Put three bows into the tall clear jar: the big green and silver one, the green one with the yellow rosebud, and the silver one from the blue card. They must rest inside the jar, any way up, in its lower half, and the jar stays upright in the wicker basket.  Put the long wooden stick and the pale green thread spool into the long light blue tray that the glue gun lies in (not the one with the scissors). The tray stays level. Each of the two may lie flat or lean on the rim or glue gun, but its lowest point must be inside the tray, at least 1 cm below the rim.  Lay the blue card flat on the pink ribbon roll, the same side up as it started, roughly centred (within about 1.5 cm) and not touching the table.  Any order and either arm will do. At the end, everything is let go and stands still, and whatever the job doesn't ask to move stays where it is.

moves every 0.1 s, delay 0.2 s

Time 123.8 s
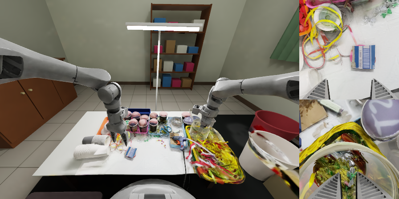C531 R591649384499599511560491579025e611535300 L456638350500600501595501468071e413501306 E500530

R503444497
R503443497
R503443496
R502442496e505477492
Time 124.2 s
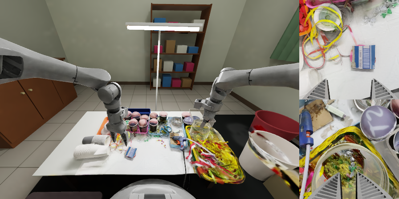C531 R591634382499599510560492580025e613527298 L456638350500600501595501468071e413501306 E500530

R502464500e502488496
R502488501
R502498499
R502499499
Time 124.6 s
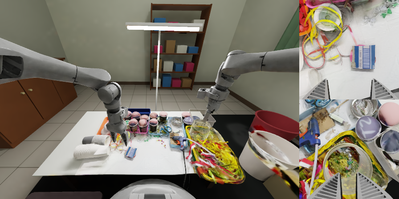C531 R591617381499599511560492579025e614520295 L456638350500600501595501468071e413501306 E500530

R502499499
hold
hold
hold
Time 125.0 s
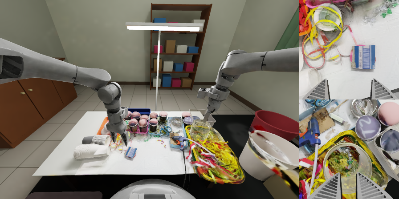C531 R591617380499599511560492579025e614520295 L456638350500600501595501468071e413501306 E500530

hold
hold
hold
hold
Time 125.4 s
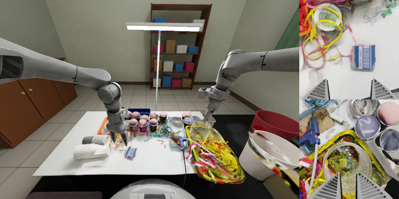C531 R591617380499599511560492579025e614520295 L456638350500600501595501468071e413501306 E500530

hold
hold
hold
hold
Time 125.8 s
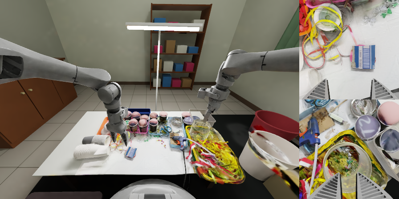C531 R591617380499599511560492579025e614520295 L456638350500600501595501468071e413501306 E500530

hold
hold
hold
hold
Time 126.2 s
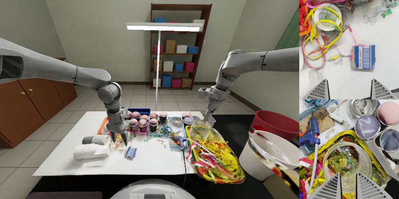C531 R591617380499599511560492579025e614520295 L456638350500600501595501468071e413501306 E500530

done
